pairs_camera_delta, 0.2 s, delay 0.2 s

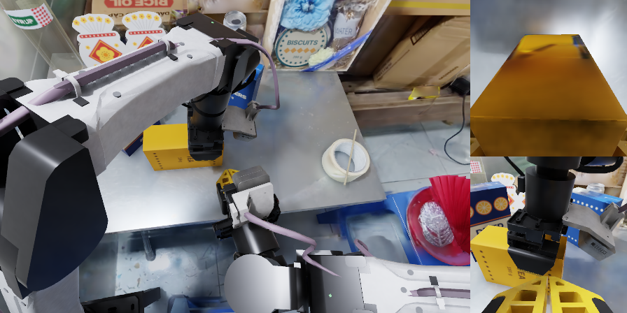R -9 34 406, -34 -79 51, 94 -28 20, 0. L -68 -37 520, -21 39 90, 11 92 -38, 56. Camera 551, 9 -41 -91

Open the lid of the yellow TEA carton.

R: position x=+0 y=+0 z=+0 rotation rx=+0.0 ry=+0.0 rz=+0.1 | L: position x=+1 y=-1 z=-4 rotation rx=+0.4 ry=+0.4 rz=-0.2 grip=-9
